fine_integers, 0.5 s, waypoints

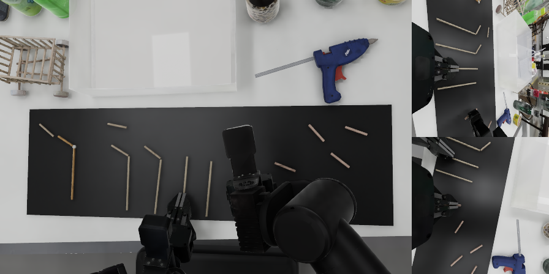R 401 -167 40, 20 4 -98, 17 -99 -1, 4. L 357 -22 21, 70 -7 -71, -10 -100 0, 3. Camera 444 -207 862, 5 16 -99, -1 -99 -16
40131,-16679,3963,-30913,-2593,-3137,357,35719,-2226,2135,28614,-1361,11855,313

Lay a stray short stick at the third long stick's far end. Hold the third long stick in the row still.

45346,-4705,3808,-28078,-11711,-3025,56,35619,-2270,2115,28623,-1286,11800,0
